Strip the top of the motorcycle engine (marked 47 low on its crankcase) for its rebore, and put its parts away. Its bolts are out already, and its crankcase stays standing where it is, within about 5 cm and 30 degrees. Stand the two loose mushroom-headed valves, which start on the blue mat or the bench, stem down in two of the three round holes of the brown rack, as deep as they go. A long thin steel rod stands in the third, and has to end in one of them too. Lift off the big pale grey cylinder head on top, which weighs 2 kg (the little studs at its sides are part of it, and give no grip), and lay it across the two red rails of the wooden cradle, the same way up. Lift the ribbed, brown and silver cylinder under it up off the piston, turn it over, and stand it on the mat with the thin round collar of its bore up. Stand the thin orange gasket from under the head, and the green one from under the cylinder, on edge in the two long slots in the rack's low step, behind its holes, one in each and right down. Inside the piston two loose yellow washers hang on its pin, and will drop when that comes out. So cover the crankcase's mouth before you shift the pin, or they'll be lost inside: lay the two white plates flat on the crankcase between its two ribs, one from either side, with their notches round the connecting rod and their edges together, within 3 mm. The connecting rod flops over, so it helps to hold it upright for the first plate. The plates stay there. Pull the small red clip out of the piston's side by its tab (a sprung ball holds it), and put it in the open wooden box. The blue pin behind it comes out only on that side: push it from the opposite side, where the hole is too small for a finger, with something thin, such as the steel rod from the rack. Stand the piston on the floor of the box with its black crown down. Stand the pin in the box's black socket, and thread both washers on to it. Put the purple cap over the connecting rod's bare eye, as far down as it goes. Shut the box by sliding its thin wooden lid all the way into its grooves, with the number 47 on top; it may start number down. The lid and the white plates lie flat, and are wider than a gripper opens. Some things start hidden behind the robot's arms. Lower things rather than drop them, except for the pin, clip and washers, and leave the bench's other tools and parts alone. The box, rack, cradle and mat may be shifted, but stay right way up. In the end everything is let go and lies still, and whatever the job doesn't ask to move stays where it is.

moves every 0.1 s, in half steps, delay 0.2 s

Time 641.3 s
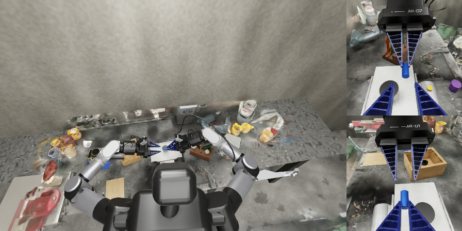C551 R484744371409539488487499599012e590714330 L476742371595530513513501401033e378716303

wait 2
L508502501500500498494
L518502501500502498494
L522506500500502500493
L518504503
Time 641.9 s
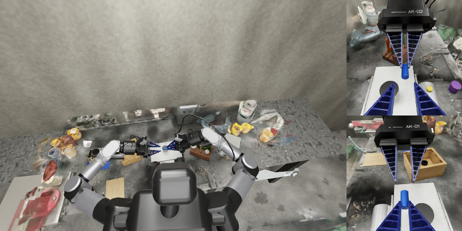C551 R483743372409539488487499599012e589713330 L477742371595529513514500401029e379716303

L516504501
L516502501
L514502501
L512502501
